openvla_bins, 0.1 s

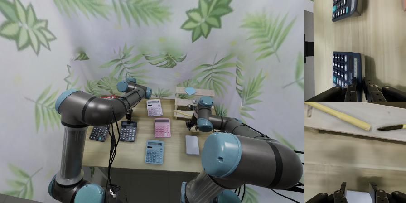R 291 194 1042, -2 64 77, 100 -1 4, 45. L -172 153 1082, -7 99 15, 4 -14 99, 16. Camera 986, 2 -63 -77

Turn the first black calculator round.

128 128 128 128 128 128 128 128 128 128 128 128 128 87
